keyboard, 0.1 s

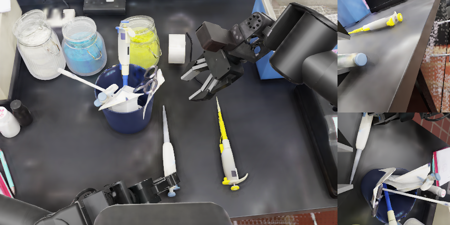R 66 683 480, -64 75 -14, -32 -9 94, 49. L 12 825 305, 62 56 56, -66 75 -2, 41. Camera 864, 2 86 52, 100 -2 0

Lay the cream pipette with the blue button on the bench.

R> a3 r3 w3 k1 e2 j1 L> a9 r11 s3 x8
